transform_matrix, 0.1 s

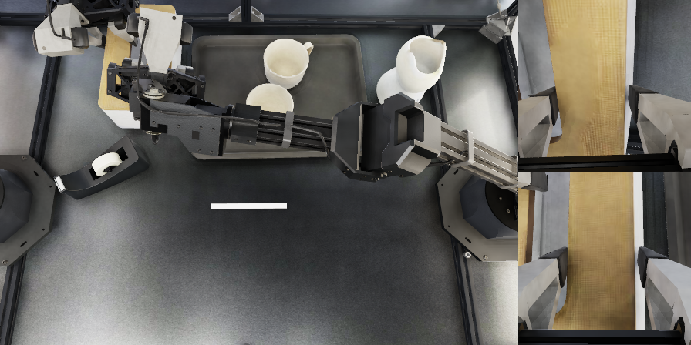R 237 163 103, 70 18 -69, -1 -97 -26, 48. L 302 242 99, 0 -22 -98, 2 97 -22, 49. Camera -127 -1 691, 28 -3 -96, -1 -100 2
right matrix: 0.714 -0.007 0.700 0.237 -0.184 -0.967 0.178 0.163 0.676 -0.256 -0.691 0.103; gripper: 0.048
left matrix: -1.000 0.025 -0.003 0.302 0.025 0.975 -0.222 0.242 -0.003 -0.222 -0.975 0.099; gripper: 0.049

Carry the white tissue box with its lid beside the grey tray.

right matrix: 0.702 -0.008 0.712 0.239 -0.184 -0.968 0.171 0.163 0.688 -0.252 -0.681 0.100; gripper: 0.005
left matrix: -1.000 0.010 -0.016 0.301 0.014 0.976 -0.219 0.245 0.013 -0.219 -0.976 0.093; gripper: 0.008
